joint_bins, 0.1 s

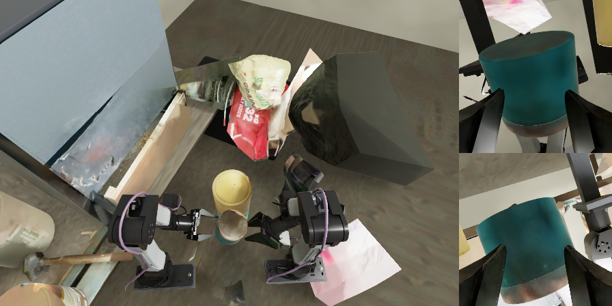R joints 1 96 22 -30 -48 100, 140 -78 395, -17 74 -65, -93 10 36, 59. L joints -4 100 19 0 57 -83, 167 56 402, 2 -85 -53, 96 -13 25, 62. Camera -100 -9 1383, 52 -1 -86, -4 -100 -2

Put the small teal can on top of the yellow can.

127 125 136 116 128 126 171 127 122 136 116 126 126 178
